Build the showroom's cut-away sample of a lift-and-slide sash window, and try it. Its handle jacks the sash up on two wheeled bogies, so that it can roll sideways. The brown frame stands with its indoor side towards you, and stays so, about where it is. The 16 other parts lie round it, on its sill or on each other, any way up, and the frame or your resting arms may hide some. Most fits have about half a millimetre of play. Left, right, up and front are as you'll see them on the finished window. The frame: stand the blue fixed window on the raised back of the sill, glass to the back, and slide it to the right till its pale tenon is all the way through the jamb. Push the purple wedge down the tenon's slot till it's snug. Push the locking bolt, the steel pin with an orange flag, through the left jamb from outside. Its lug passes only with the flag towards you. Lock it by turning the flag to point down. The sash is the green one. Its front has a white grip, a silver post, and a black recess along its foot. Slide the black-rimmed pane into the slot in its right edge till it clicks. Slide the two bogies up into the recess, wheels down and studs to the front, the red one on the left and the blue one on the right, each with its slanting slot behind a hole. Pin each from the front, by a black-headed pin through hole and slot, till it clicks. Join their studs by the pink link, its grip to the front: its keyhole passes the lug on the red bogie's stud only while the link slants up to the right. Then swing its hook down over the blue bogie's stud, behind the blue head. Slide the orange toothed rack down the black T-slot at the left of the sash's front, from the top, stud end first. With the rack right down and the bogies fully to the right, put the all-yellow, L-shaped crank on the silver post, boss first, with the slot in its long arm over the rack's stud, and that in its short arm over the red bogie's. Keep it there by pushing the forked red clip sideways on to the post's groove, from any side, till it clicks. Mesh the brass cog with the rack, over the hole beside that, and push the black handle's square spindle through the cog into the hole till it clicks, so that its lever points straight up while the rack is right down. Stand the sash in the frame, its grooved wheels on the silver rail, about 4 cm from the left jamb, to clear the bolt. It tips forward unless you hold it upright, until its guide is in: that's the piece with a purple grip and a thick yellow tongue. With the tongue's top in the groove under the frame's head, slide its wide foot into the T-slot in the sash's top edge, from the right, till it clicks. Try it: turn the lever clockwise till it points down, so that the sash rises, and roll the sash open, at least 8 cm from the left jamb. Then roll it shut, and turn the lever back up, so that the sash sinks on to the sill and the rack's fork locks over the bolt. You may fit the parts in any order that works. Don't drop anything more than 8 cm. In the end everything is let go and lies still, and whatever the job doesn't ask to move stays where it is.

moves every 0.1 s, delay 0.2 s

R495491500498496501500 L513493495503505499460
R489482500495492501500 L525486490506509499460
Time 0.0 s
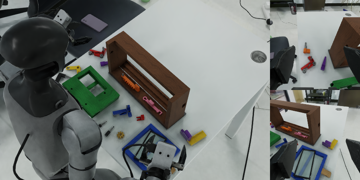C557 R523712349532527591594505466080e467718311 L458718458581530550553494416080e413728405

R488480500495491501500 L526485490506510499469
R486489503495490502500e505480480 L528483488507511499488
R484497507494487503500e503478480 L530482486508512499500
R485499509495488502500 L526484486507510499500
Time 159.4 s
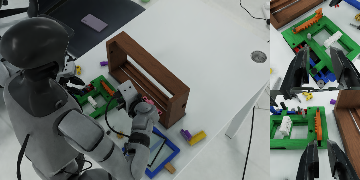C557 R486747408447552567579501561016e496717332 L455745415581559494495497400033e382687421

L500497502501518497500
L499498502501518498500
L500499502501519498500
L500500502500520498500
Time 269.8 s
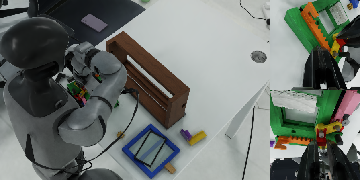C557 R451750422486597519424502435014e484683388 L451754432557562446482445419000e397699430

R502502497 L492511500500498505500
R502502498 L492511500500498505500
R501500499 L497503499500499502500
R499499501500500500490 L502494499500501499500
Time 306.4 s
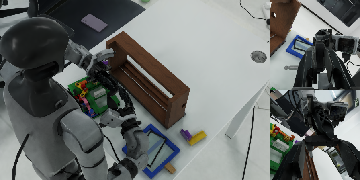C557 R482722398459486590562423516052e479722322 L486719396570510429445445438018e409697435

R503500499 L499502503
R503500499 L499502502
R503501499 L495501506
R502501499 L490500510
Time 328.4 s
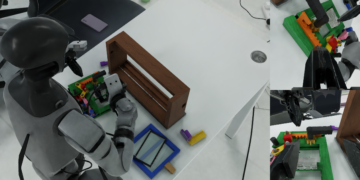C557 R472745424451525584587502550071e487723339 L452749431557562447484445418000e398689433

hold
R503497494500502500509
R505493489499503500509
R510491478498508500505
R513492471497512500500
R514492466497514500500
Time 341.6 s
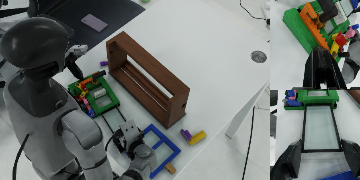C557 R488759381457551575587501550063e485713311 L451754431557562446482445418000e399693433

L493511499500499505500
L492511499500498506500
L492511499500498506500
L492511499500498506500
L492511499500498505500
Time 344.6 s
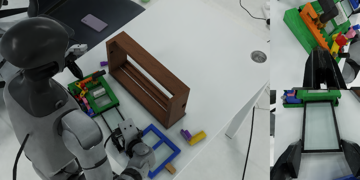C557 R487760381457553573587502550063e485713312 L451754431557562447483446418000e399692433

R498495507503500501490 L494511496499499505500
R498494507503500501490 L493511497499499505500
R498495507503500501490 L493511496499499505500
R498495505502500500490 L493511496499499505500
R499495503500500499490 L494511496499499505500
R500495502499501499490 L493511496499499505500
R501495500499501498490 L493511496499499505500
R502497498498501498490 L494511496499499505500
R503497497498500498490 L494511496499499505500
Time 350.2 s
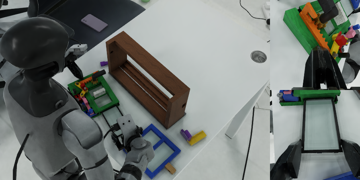C557 R488759382461562568588502548063e487711311 L451754431557562447483446418000e399692433

R501501496 L494511496499499505500
R500500498 L494511496499499505500
L494511496499499505500
L494511496499499505500
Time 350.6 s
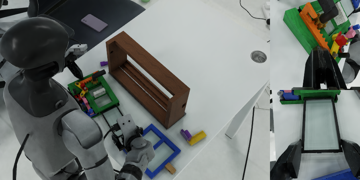C557 R488759381462563567588501548063e487711310 L451754431557562447483446418000e399692433

L494511496499499505500
L493511496499499505500
L494511496499499505500
L494511496499499505500
L493511496499499505500
L494511496499499505500
L494511496499499505500
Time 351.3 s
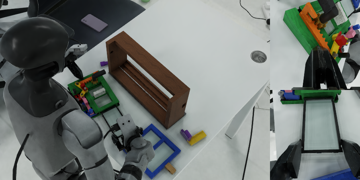C557 R488759381462564567587501549063e487711310 L451754431557562447483446418000e399692433

L493511496499499505500
L494511496499499505500
L494511496499499505500
L493511496499499505500
R499501501 L493511496499499505500
R499502501499500500490 L494511496499499505500
R497501503 L494511496499499505500
R496501506 L493511496499499505500
R495500507 L494511496499499505500
R495500507 L494511496499499505500
R495500507 L494511496499499505500
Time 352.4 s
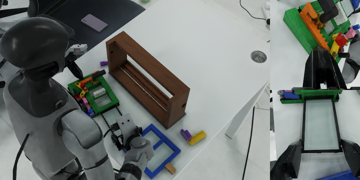C557 R488759381462565566587502548063e487711310 L451754431557562447483446418000e399692433

R494499508 L493511496499499505500
R494498508 L493511496499499505500
R494497508503499501490 L494511496499499505500
R494495509503499501490 L494511496499499505500
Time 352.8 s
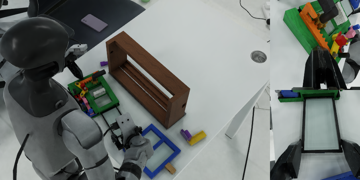C557 R488760381463567565588503548063e487711311 L451754431557562447483446418000e399692433

R494495509504499501490 L494511496499499505500
R494495508504499501490 L494511496499499505500
R494495509504499501490 L494511496499499505500
R494495508504499501490 L493511496499499505500
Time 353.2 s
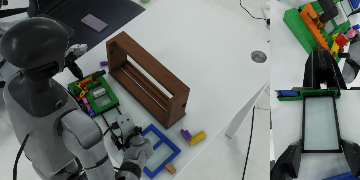C557 R488760381463567564588503548063e487712311 L451754431557562447483446418000e399692433

R494495508504499501490 L494511496499499505500
R494494508504499501490 L494511496499499505500
R494494509504499501490 L493511496499499505500
R494495509504499501490 L493511496499499505500
R494495508504499502490 L494511496499499505500
R494494508504499502490 L494511496499499505500
R494494508504499502490 L493511496499499505500
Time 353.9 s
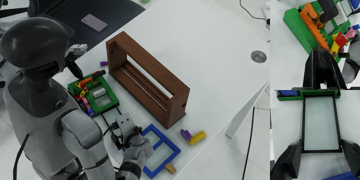C557 R488761381463568564588503548063e487712311 L451754431557562447483446418000e399692433

R494494509504499502490 L494511496499499505500
R495495508504499501490 L494511496499499505500
R495495507504499501490 L494511496499499505500
R495495507504499501490 L493511496499499505500
R495495507504499501490 L494511496499499505500
R495495507504499501490 L494511496499499505500
R495495507504499501490 L494511496499499505500
R495495507504499501490 L494511496499499505500
R495495507504499501490 L494511496499499505500
R495495507504499501490 L494511496499499505500
R495495507504499501490 L494511496499499505500
R496494505502499501490 L494511496499499505500
R497494503501499500490 L494511496499499505500
R498494502 L494511496499499505500
R499494501501499500490 L494511496499499505500
R500495499500499500490 L494511496499499505500
R501496498499500499490 L493511496499499505500
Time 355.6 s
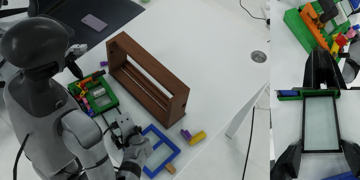C557 R488760381463568563588502548063e488711311 L451754431557562447483446418000e399692433

R501498497 L493511496499499505500
R502500497 L494511496499499505500
R503500498 L494511496499499505500
R502501498 L494511496499499505500
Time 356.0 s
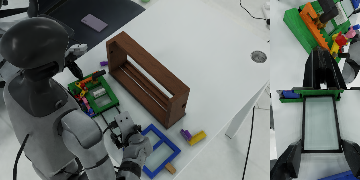C557 R487759381463568563587501549063e488711311 L451754431557562447483446418000e399692433

R502501498 L494511496499499505500
R502501498 L494511496499499505500
R501501498 L494511496499499505500
L494511496499499505500
L494511496499499505500
L494511496499499505500
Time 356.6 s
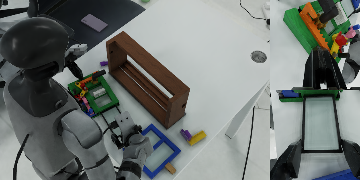C557 R488759381464569563587502549063e488711311 L451754431557562447483446418000e399692433

L494511496499499505500
L494511496499499505500
L494511496499499505500
L494511496499499505500
L494511496499499505500
L494511496499499505500
R501500501 L494511496499499505500
R501500502 L494511496499499505500
R500500504 L494511496499499505500
R498499506 L494511496499499505500
R496499506 L494511496499499505500
R494499506 L493511496499499505500
R494499507 L494511496499499505500
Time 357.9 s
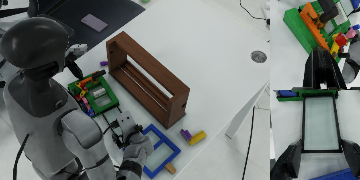C557 R488759381464569563588502548063e488711311 L451754431557562447483446418000e399692433

R494499508 L494511496499499505500
R493498509502498500490 L494511496499499505500
R494496509503498500490 L494511496499499505500
R494495508504498501490 L494511496499499505500
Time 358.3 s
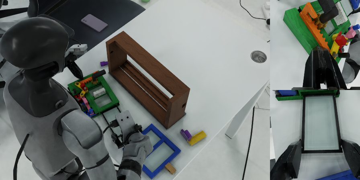C557 R488760381465571561588503547063e489711312 L451754431557562447483446418000e399692433

R494495508504498501490 L494511496499499505500
R494495508504498501490 L494511496499499505500
R494495508504498501490 L494511496499499505500
R494494509504498501490 L494511496499499505500
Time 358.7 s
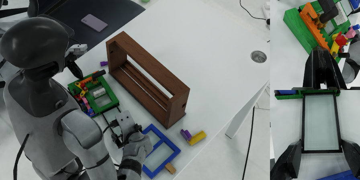C557 R488760381465572560588504547063e489711312 L451754431557562447483446418000e399692433

R493494509504498501490 L494511496499499505500
R493494509504498501490 L494511496499499505500
R494495507504498500490 L494511496499499505500
R495495507504498500490 L493511496499499505500
R495495507504498500490 L494511496499499505500
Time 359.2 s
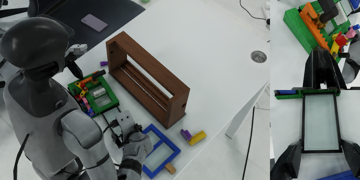C557 R488760381464572560588504548063e489711312 L451754431557562447483446418000e399692433

R495495507504498500490 L494511496499499505500
R494495507504499501490 L494511496499499505500
R494495507504499501490 L494511496499499505500
R494495507504499501490 L494511496499499505500
R494495507504499501490 L494511496499499505500
R494495507504499501490 L494511496499499505500
R494494507504498501490 L494511496499499505500
R496495504503498500490 L494511496499499505500
R497495502502499499490 L494511496499499505500
R497495502501499499490 L493511496499499505500
R497495502 L494511496499499505500
R498495501 L494511496499499505500
R500496499500498499490 L493511496499499505500
R501496497 L494511496499499505500
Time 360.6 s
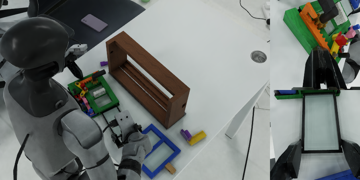C557 R488760381466572560588503547063e489711312 L451754431557562447483446418000e399692433

R501498497499499499490 L494511496499499505500
R502500497 L493511496499499505500
R501501498 L493511496499499505500
R502501497 L494511496499499505500
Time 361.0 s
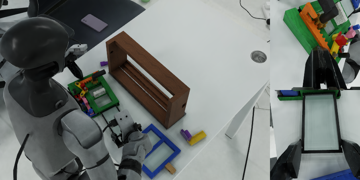C557 R488759381465572560587502549063e489711312 L451754431557562447483446418000e399692433

R502501497 L494511496499499505500
R502501498 L493511496499499505500
R502501499 L494511496499499505500
L494511496499499505500
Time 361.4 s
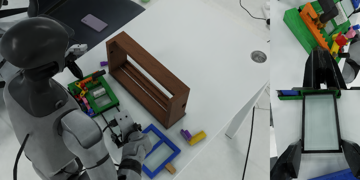C557 R488759381465572559587502549063e489710311 L451754431557562447483446418000e399692433

L494511496499499505500
L493511496499499505500
L493511496499499505500
L494511496499499505500
L494511496499499505500
L494511496499499505500
L494511496499499505500
L494511496499499505500
R499500500 L494511496499499505500
R498499500 L494511496499499505500
R497499502 L493511496499499505500
R495499504 L493511496499499505500
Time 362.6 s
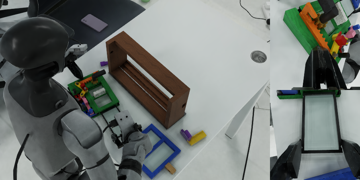C557 R488759381465573559587502549063e489710311 L451754431557562447483446418000e399692433

R495500505 L494511496499499505500
R494500506 L494511496499499505500
R494500505 L493511496499499505500
R493500507 L494511496499499505500
